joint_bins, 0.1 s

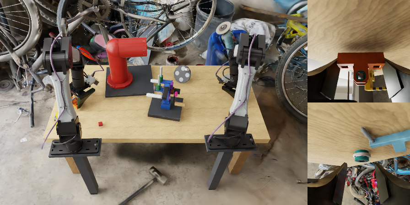R joints -14 126 77 -57 15 -45, 272 -465 434, -31 -19 -93, 55 -84 -2, 53. L joints 3 119 69 -47 -6 43, 294 390 426, -13 10 -99, -65 -76 1, 76. Camera -578 26 1402, 66 -3 -75, -4 -100 0

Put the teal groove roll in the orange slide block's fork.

128 129 126 131 128 128 147 107 120 117 130 127 134 105
